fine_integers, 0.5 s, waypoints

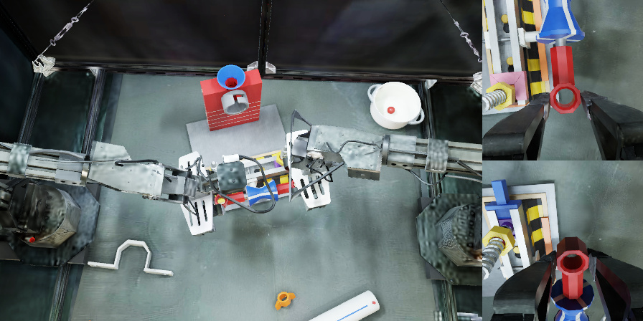R 75 -80 145, 0 0 -100, -97 -26 0, 26. L 32 79 147, 12 -44 -89, -97 -25 -1, 27. Camera -180 24 943, 36 2 -93, 5 -100 0
7462,-8023,14492,24913,-19063,3,2626,3193,7916,14673,22122,-17221,5468,2678

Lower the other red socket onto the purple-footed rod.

12913,-6402,19441,25048,-18907,-180,0,8372,9175,19557,22169,-16869,5560,0
